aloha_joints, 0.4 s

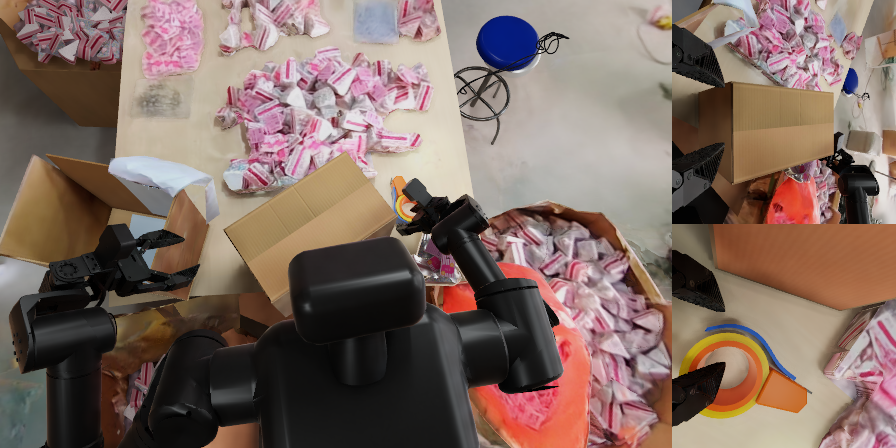R joints -3 -23 17 -85 11 43 37, 401 -249 51, 32 27 -91, 64 -76 0, 59. L joints 39 40 52 -147 16 46 -82, 270 292 450, 31 -64 -70, -90 -44 1, 64. Camera 3 27 1342, 30 -4 -95, -15 -99 0
[0.684, 0.700, 0.916, -2.572, 0.285, 0.799, -1.424, 0.68, -0.051, -0.402, 0.295, -1.477, 0.185, 0.758, 0.640, 0.63]

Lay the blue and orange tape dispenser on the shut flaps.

[0.684, 0.700, 0.916, -2.572, 0.285, 0.799, -1.424, 0.67, -0.073, -0.387, 0.305, -1.425, 0.188, 0.728, 0.631, 0.63]
